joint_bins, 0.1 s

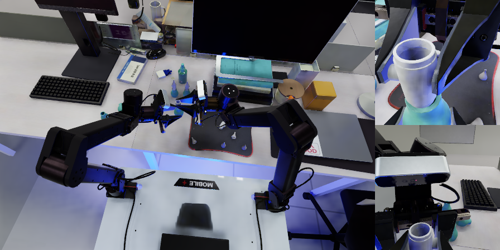R joints 36 109 56 61 -59 3, 283 87 202, -10 99 7, 99 10 2, 23. L joints -14 72 30 17 54 25, 279 92 148, 31 -91 -27, -95 -32 0, 38. Camera -156 32 819, 49 2 -87, 7 -100 1

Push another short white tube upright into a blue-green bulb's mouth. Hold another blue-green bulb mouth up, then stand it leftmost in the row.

128 125 129 121 128 126 0 128 128 128 128 128 128 0
